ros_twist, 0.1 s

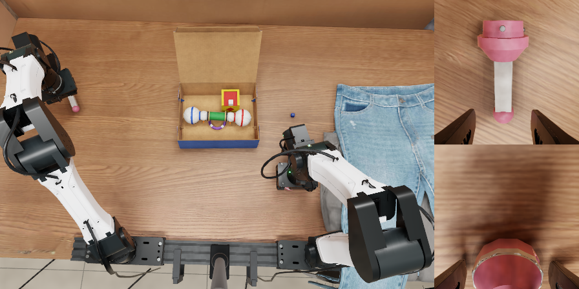R 197 -197 15, -1 0 -100, 1 -100 0, 56. L 434 471 66, 18 8 -98, 45 -89 0, 40. Camera -8 6 910, 33 1 -94, 3 -100 0

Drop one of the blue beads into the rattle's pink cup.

right_twist: {linear: {x: 0.009, y: 0.002, z: 0.017}, angular: {x: 0.01, y: -0.03, z: -0.01}}
right_gripper: {position: 0.056}
left_twist: {linear: {x: 0.000, y: 0.000, z: 0.000}, angular: {x: 0.00, y: 0.00, z: 0.00}}
left_gripper: {position: 0.039}
